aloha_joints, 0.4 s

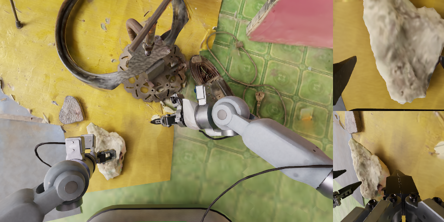R joints -31 54 -46 78 101 -38 -2, 340 25 111, -5 73 -68, 15 -67 -73, 0. L joints 62 -38 25 -110 -96 24 -59, 238 219 82, 16 2 -99, 8 -100 -1, 100. Camera 298 3 909, 10 -3 -99, 0 -100 3
[1.084, -0.669, 0.435, -1.915, -1.678, 0.419, -1.037, 0.99, -0.539, 0.938, -0.801, 1.360, 1.766, -0.660, -0.040, 0.00]

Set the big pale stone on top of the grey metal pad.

[1.061, -0.681, 0.499, -1.929, -1.682, 0.402, -1.063, 1.00, -0.510, 1.101, -0.892, 1.186, 1.770, -0.636, -0.089, 0.00]
